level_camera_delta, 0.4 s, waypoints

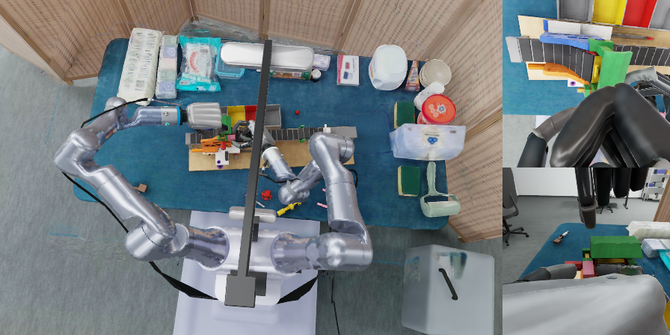R -62 1132 448, -97 26 -2, -2 0 100, 25, tips -11 100 117, -23 128 134, -28 81 85, -45 82 78, -63 85 73. L -118 1091 450, 19 96 -18, 98 -17 14, 19, tips -5 94 117, 14 116 145, 16 84 79, 34 89 74, 51 87 66. Camera 1304, 0 96 29, 100 0 0

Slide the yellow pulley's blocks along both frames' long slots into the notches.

R557506478513495479510t500500501i500501500 L467514450514484476516t501498504i500506502m500500500l500500500
